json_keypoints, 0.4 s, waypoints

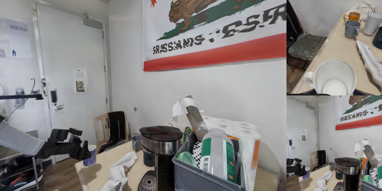R 399 250 121, 87 28 -42, 32 -95 3, 70. Camera 276 -463 562, 62 77 -13, 78 -63 -1
{"arm": {"points": [295.5, 216.5, 170.8, 385.1, 292.7, 119.6, 413.8, 207.2, 122.2]}}

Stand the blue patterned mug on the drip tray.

{"arm": {"points": [289.5, 213.0, 233.4, 388.0, 270.8, 189.0, 403.3, 223.6, 189.5]}}
